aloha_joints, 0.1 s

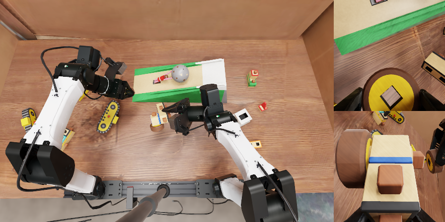R joints 14 80 45 -14 -59 -92, 271 -32 176, 13 91 -39, 71 19 68, 31. L joints -7 101 89 -65 33 8, 359 120 188, 13 -56 -82, -36 -80 49, 51. Camera 53 -33 850, 33 0 -95, -1 -100 0
[-0.120, 1.755, 1.547, -1.128, 0.568, 0.139, 0.59, 0.248, 1.402, 0.779, -0.246, -1.038, -1.598, 0.36]

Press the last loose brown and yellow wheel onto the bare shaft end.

[-0.200, 1.717, 1.591, -1.202, 0.653, 0.163, 0.11, 0.259, 1.372, 0.745, -0.230, -1.050, -1.633, 0.00]
